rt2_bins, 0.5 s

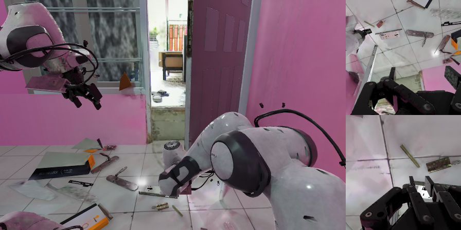R 510 103 122, 26 4 -97, -31 95 -4, 25. L 321 385 610, 44 0 -90, -1 100 0, 88. Camera -187 -122 798, 90 31 -32, 32 -95 0

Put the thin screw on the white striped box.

0 199 38 131 133 120 60 182 128 128 128 128 128 128 0
